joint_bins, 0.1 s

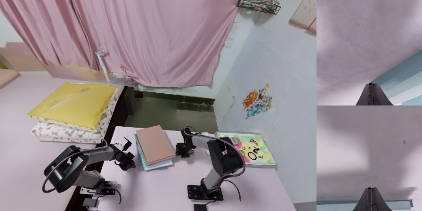R joints 19 97 43 -34 -25 95, 218 -161 27, -11 41 -90, -97 -25 0, 0. L joints -33 80 25 -23 30 -88, 130 129 29, -12 -51 -85, 81 -55 22, 0. Camera -119 -13 924, 67 0 -74, 4 -100 3

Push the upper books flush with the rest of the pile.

133 127 128 129 128 134 0 122 133 132 132 127 122 0
